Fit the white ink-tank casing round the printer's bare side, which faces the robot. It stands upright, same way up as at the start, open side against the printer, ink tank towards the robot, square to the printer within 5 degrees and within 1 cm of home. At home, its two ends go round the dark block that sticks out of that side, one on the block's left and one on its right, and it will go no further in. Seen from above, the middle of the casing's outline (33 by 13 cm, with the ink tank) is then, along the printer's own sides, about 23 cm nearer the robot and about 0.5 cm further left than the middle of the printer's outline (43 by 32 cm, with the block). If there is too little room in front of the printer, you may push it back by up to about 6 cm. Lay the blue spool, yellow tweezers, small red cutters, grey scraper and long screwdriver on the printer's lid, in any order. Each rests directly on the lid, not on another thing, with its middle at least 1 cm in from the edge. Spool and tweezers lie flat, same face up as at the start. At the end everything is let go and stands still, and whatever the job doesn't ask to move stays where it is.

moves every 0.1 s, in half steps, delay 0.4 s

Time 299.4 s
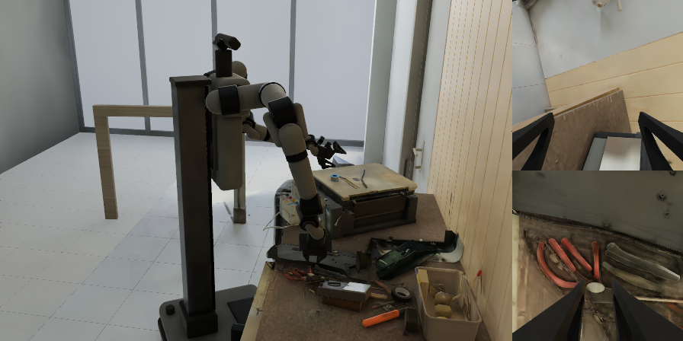C520 R547713611498594534600504495027e520586603 L602692818587542527549418470088e488634778

R498518510
R500510506
R500506504
R499504504500500500472
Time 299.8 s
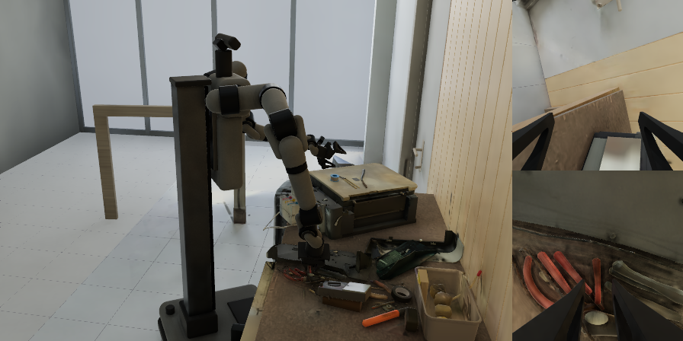C520 R546721615497594535600505495027e521593603 L602692818587542527549418470088e488634778

R499502502500500500472
R499502504502500501487
R499502504502500501495
R497502501500500500495
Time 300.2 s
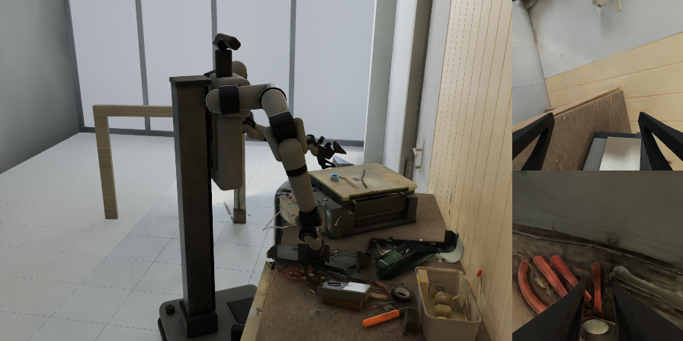C520 R546722615497594534600505495013e521594604 L602692818587542527549418470088e488634778

R499502502500500500495
R499502504
hold
hold
